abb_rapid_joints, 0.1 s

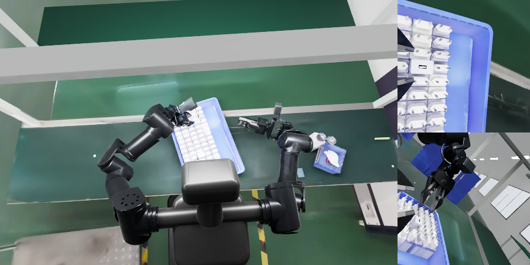R joints 1 -20 -18 -108 -31 66 70, 406 -204 227, 35 93 -8, 63 -30 -71, 24. L joints -40 31 -52 -108 9 70 -47, 464 49 149, 17 -50 -85, -95 -32 0, 33. Camera 35 22 1250, 31 -1 -95, -7 -100 -1
T_ROB_R: MoveAbsJ [1.2,-19.5,-18.3,-108.2,-30.8,65.7,70.1], vmax, fine, tool0;
T_ROB_R: g_MoveTo 23.7;
T_ROB_L: MoveAbsJ [-40.4,30.7,-51.8,-108.0,9.4,69.9,-47.4], vmax, fine, tool0;
T_ROB_L: g_MoveTo 33.4;

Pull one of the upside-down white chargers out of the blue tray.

T_ROB_R: MoveAbsJ [0.5,-16.9,-16.1,-105.8,-32.4,65.4,71.9], vmax, fine, tool0;
T_ROB_R: g_MoveTo 22.8;
T_ROB_L: MoveAbsJ [-43.7,28.0,-55.9,-102.2,8.4,66.5,-49.1], vmax, fine, tool0;
T_ROB_L: g_MoveTo 32.9;
